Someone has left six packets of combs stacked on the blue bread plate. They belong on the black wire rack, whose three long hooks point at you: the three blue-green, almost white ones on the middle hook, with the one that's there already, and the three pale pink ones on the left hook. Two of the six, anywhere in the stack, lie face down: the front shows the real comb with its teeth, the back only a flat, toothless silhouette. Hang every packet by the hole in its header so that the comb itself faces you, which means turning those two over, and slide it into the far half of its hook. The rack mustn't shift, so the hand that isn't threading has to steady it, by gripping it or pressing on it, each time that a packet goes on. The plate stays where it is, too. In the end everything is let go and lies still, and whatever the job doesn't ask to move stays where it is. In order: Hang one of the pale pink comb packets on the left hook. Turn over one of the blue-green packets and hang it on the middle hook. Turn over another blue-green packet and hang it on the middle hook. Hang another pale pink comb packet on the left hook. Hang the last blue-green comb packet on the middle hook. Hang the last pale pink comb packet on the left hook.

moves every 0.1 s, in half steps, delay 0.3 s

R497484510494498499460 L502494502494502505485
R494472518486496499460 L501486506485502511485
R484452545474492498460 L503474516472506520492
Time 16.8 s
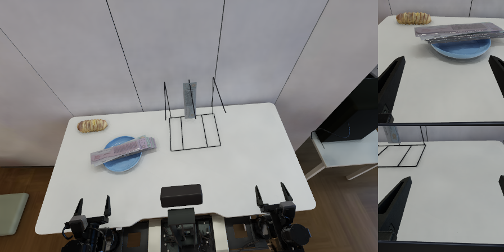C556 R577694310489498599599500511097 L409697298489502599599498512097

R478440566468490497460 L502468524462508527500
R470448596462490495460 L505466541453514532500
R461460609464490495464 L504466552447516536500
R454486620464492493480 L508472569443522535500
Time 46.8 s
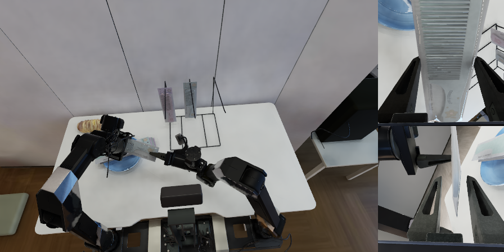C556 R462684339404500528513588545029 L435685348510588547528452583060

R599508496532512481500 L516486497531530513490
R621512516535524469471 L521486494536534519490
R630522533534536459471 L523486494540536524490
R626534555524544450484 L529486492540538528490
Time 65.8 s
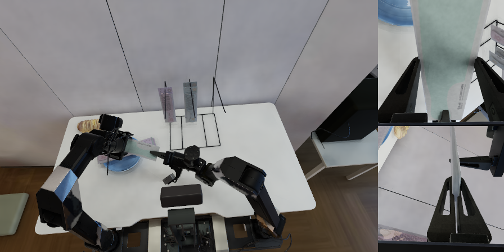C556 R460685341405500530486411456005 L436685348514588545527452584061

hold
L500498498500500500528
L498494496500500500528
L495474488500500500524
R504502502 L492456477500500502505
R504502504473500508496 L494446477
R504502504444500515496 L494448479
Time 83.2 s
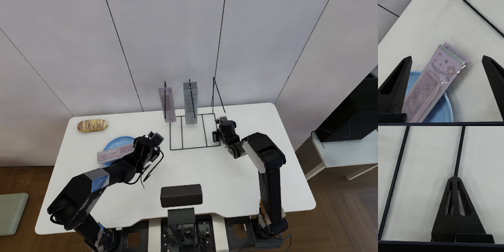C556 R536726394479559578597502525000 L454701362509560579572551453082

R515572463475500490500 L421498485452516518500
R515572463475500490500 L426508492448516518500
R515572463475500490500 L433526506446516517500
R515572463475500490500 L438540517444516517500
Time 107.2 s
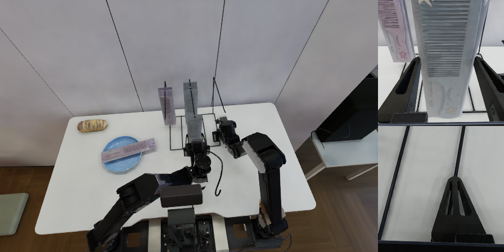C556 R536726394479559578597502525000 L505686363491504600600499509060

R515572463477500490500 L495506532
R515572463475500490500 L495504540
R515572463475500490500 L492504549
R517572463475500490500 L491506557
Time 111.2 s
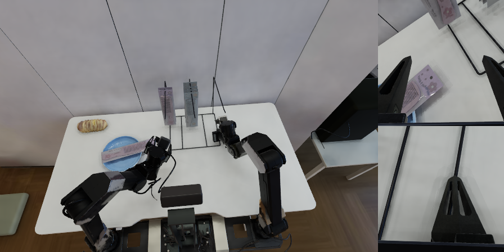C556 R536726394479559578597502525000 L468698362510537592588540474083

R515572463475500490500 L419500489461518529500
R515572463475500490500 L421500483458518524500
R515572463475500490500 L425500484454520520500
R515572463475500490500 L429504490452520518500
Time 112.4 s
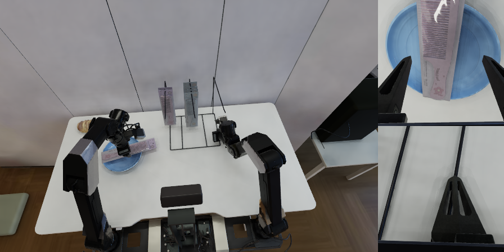C556 R536726394479559578597502525000 L427707357501599516534514407083

R515572463477500490500 L501544510492502501500
R515572463475500490500 L501528508
R515572463475500490500 L501520506
R517572463475500490500 L500514504
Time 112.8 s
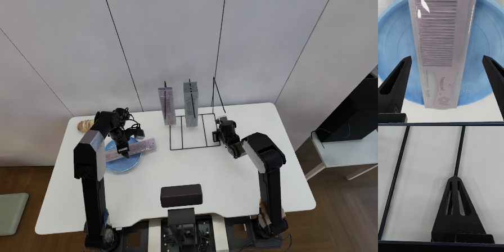C556 R536726394479559578597502525000 L424717360500600502532501405083

R517572463475500490500 L500514500
R515572463475500490500 L500508500
R515572463475500490500 L500506500
R515572463475500490500
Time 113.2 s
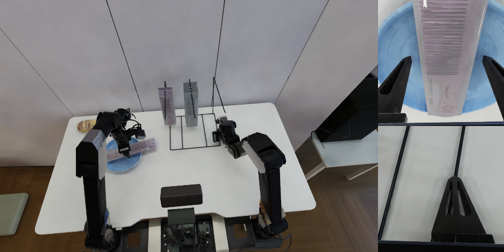C556 R536726394479559578597502525000 L424719361500600502531502405083

R515572463475500490500
R517572463475500490500
R515572463475500490500
R515572463475500490500
R515572463477500490500
R515572463477500490500 L500500498498500500476
R515572463475500490500 L500500498498500500476
R515572463475500490500 L500500500500500500460
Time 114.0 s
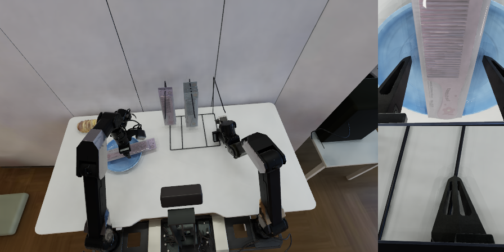C556 R536726394479559578597502525000 L424720361500600501531501405083

R515572463475500490500 L500500500500500500460
R515572463475500490500 L500498500500500500460
R517572463475500490500 L500498500500500500460
R517572463475500490500 L500500500500500500460
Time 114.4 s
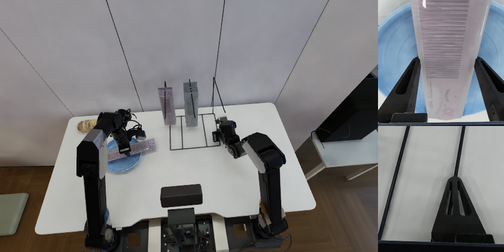C556 R536726394479559578597502525000 L424720361500600501531500405060

R515572463475500490500
R515572463475500490500
R515572463475500490500
R517572463475500490500
R517572463475500490500
R515572463475500490500 L502480498506498501490
R515572463475500490500 L504460498510498499490
R515572463475500490500 L515430493526488496490
R517572463475500490500 L523410488539478493490
R517572463475500490500 L532404475549474488490
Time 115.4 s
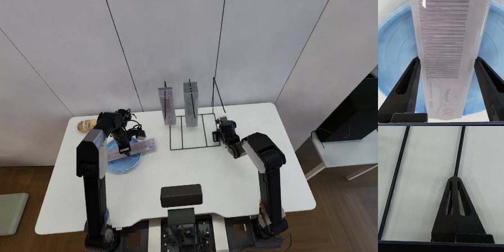C556 R536726394479559578597502525000 L424720361500600501531501405060

R517572463475500490500 L537406467554472485490
R515572463475500490500 L541420467554472483490
R515572463475500490500 L546432476556472485490
R517572463475500490500 L554446483556474485490
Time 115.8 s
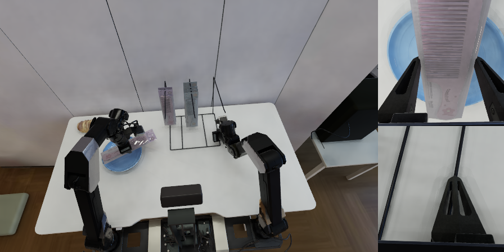C556 R536726394479559578597502525000 L428708360504597525548520415060

R515572463475500490500 L558454483554476483490
R515572463475500490500 L560458483550478476490
R515572463475500490500 L560460483548478474490
R517572463475500490500 L558462479547480470490
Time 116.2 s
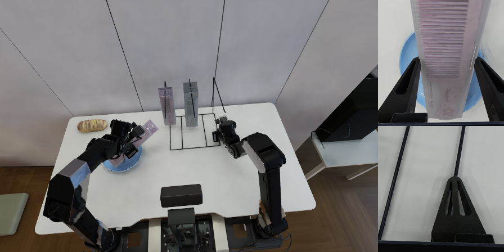C556 R536726394479559578597502525000 L436698358503582558569540439060

R515572463475500490500 L558464475545482468490
R515572463475500490500 L553464470543484464490
R515572463477500490500 L553462466541486461490
R517572463477500490500 L549464464538486457490
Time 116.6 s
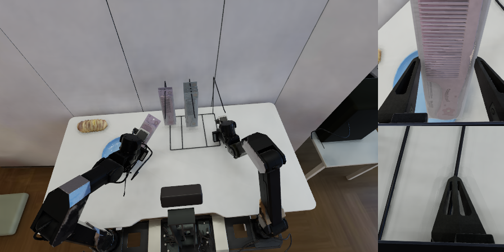C556 R536726394479559578597502525000 L446691357503558581585541468060

R515572463475500490500 L551466464536488455490
R515572463475500490500 L559472473538488459490
R515572463475500490500 L570480480537488461490
R515572463475500490500 L586514503528488478490
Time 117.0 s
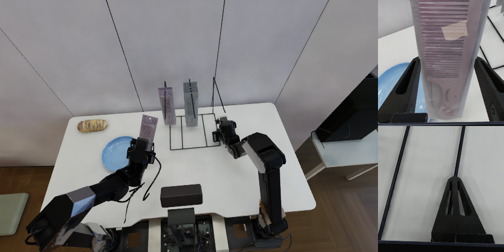C556 R536726394479559578597502525000 L454683352503532595597521490060

R517572463475500490500 L596542522518488496490
R517572463475500490500 L583558533508492505490
R515572463475500490500 L567556536504498504490
R515572463475500490500 L537542531
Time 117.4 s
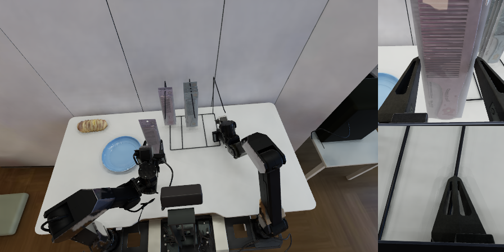C556 R536726394479559578597502525000 L465677350496506600600497504060

R517572463475500490500 L520524528
R517572463475500490500 L508512519
R515572463475500490500 L503504514
R515572463475500490500 L499502510
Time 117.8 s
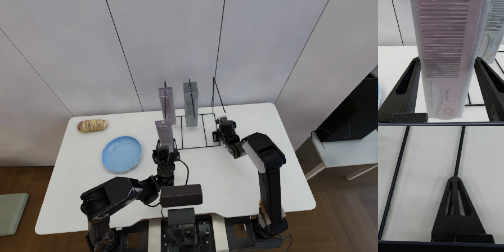C556 R536726394479559578597502525000 L476685356494503600600500506060

R515572463475500490500 L499500508
R517572463475500490500 L500498504
R517572463475500490500
R515572463475500490500
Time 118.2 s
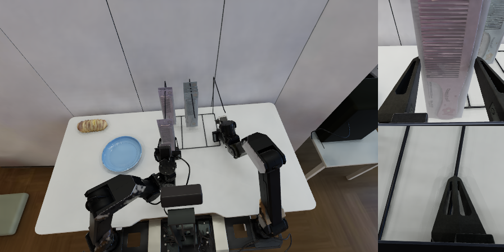C556 R536726394479559578597502525000 L476686358493503600600500507060

R515572463475500490500
R515572463475500490500
R517572463475500490500
R517572463475500490500
R515572463475500490500
R515572463475500490500 L499504506
R515572463475500490500 L499506512
R515572463475500490500 L499508514
R515572463475500490500 L499508514
R517572463475500490500 L499508516
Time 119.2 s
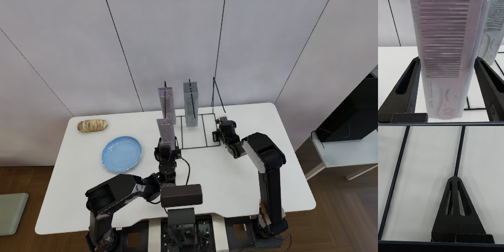C556 R536726394479559578597502525000 L476686359494503600600499506060

R517572463477500490500 L499508516
R517572463475500490500 L497508516
R515572463475500490500 L499506514
R515572463475500490500 L499504508
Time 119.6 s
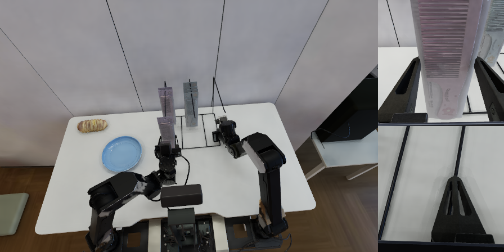C556 R536726394479559578597502525000 L476687361494503600600499506060

R515572463475500490500 L500502504
R515572463475500490500
R515572463475500490500
R517572463475500490500
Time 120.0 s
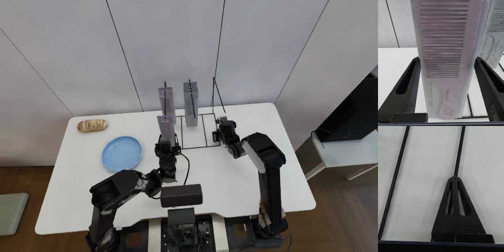C556 R536726394479559578597502525000 L476688364493503600600499507060

R517572463475500490500
R515572463475500490500
R515572463475500490500
R515572463475500490500 L499502506
R517572463475500490500 L499504512
R517572463475500490500 L499506516
R515572463475500490500 L498508518
R515572463475500490500 L498508520
R517572463477500490500 L496506522498498502490
